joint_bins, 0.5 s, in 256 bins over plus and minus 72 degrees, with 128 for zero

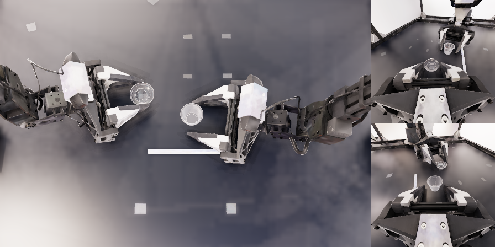R joints -8 28 51 1 -59 0, 68 -19 12, 14 93 -34, 99 -16 -1, 59. L joints 16 23 63 0 -66 0, 113 89 26, 26 -90 -35, -96 -28 1, 46. Camera -161 -4 798, 27 1 -96, 0 -100 -1

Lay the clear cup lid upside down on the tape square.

127 118 128 126 139 128 253 128 134 127 128 123 128 0
